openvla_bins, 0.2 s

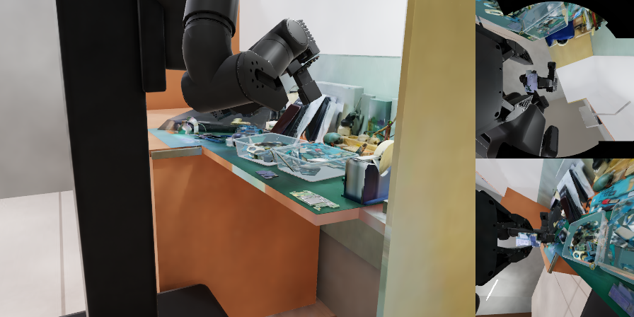R 44 -199 1155, -37 22 90, -78 46 -43, 39. L 41 -193 1181, 32 -10 -94, -43 -90 -5, 83. Camera 322, 0 -97 -26

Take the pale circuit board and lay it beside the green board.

130 133 121 127 96 100 68 122 130 148 128 128 128 198
